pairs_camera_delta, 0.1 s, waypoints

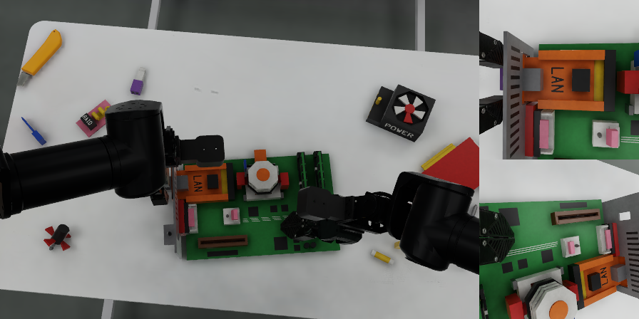R 98 132 1142, -57 20 80, 10 -95 31, 0. L -155 52 1159, -2 32 95, 8 95 -32, 36. Camera 1158, 0 -31 -95

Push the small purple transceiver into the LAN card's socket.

R: position x=+8 y=+14 z=+9 rotation rx=-1.3 ry=+1.5 rz=-0.3 | L: position x=+2 y=-19 z=-41 rotation rx=+0.4 ry=+0.4 rz=+0.1 grip=+1
